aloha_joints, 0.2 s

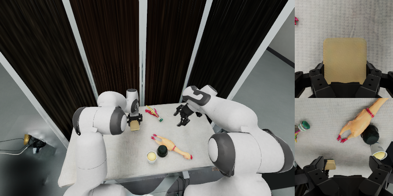R joints -9 -1 6 -130 34 118 16, 490 -165 250, -7 50 -87, -99 -14 0, 85. L joints 2 31 -12 -111 2 129 113, 563 144 71, -21 -4 -98, -20 98 0, 67. Camera -117 54 1071, 71 -1 -71, 2 -100 3
[0.031, 0.534, -0.206, -1.932, 0.039, 2.253, 1.972, 0.79, -0.149, -0.021, 0.109, -2.266, 0.597, 2.059, 0.277, 1.00]

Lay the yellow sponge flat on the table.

[0.031, 0.540, -0.206, -1.922, 0.041, 2.255, 1.974, 0.79, -0.149, -0.021, 0.109, -2.266, 0.597, 2.059, 0.277, 1.00]
